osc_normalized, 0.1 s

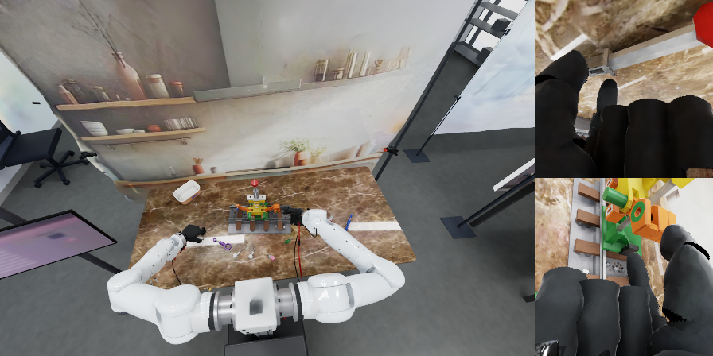R 445 -158 260, 77 64 -2, -4 9 100, 28, tips 8 -124 207, 15 -162 192, -24 -127 100, -12 -128 91, 9 -120 81. L 454 328 20, -8 -41 -91, 98 -18 -1, 24, tips -22 127 202, -12 153 193, -28 125 101, -16 123 93, 2 118 87. Camera -116 -40 1262, 62 -4 -79, -9 -100 -2

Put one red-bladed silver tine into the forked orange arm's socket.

[0.000, 0.000, 0.000, 0.000, 0.000, 0.000, 0.36, 0.000, 0.000, 0.000, 0.000, 0.000, 0.000, 0.000, 0.000, 0.000, 0.000, 0.000, 0.000, 0.000, 0.000, 0.000, -0.002, -0.009, -0.019, 0.000, 0.000, 0.000, 0.47, 0.000, 0.000, 0.000, 0.000, 0.000, 0.000, 0.000, 0.000, 0.000, 0.000, 0.000, 0.000, 0.000, 0.000, 0.000]
